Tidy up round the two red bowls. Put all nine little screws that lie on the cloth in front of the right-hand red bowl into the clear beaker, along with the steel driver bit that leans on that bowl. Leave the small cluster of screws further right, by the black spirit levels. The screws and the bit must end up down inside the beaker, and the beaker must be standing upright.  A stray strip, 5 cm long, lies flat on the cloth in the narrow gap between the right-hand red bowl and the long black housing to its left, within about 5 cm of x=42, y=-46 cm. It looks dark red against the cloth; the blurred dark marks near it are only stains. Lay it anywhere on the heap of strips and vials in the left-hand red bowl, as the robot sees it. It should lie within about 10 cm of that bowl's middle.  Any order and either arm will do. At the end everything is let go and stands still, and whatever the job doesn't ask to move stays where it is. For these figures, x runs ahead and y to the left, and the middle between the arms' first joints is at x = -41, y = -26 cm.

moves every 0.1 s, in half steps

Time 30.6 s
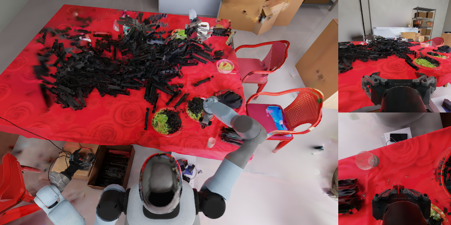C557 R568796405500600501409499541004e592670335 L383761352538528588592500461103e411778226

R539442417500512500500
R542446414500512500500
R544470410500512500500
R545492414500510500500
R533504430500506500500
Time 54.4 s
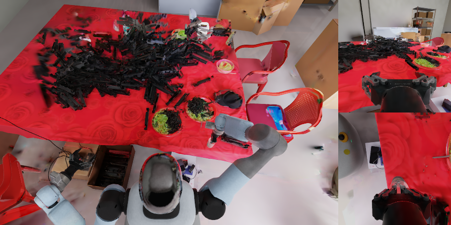C557 R581799380500600501527499596011e599659320 L383761352538528588592500461103e411778226

R501424506e481454469
R500438525500504500500e474466489
R502452545
R504482566502506499500
R502504579502506499500
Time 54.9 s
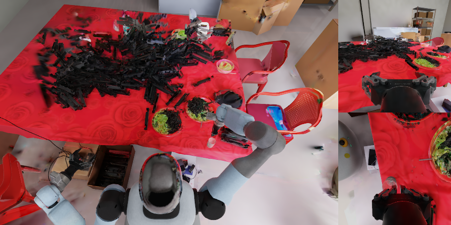C557 R580788389500600501530499595011e593655321 L383761352538528588592500461103e411778226

R502538572500506500500
R501558565502506499500
R503576551500506500500
R502580545500504500500
R504564532
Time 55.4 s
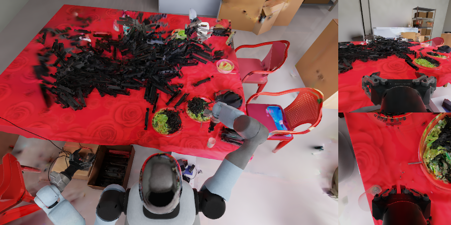C557 R580802402500600501534499594011e590666335 L383761352538528588592500461103e411778226

R501544522
R500520513
R500506504
hold
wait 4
R489512506
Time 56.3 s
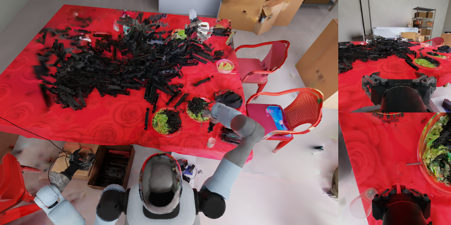C557 R581808405501600501535499594011e588671338 L383761352538528588592500461103e411778226

R479526511
R484528504
R496522500
R500512500
R499508498
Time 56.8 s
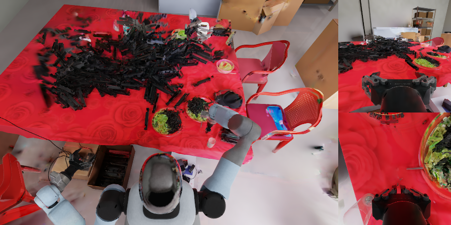C557 R578812406500600501535499594011e587674341 L383761352538528588592500461103e411778226

R500504500
hold
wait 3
R499502498500502500494
R499504498500502500494
hold
